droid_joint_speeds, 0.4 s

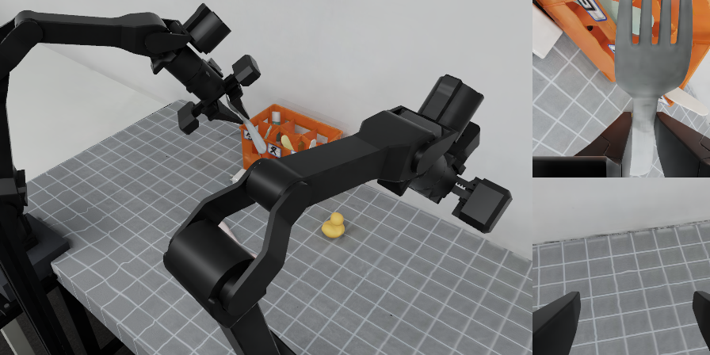R joints -11 76 63 -31 0 0, 373 -376 259, 71 -14 -69, -19 -98 0, 61. L joints -31 102 89 -39 6 -80, 400 45 215, 48 -40 -78, 57 -54 62, 10. Camera -232 -491 737, 62 47 -63, 60 -80 0

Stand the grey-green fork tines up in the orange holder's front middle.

[0.00, 0.00, 0.00, 0.00, 0.00, 0.00, 0.30, -0.04, 0.07, 0.34, 0.18, -0.32, 1.55, 1.00]
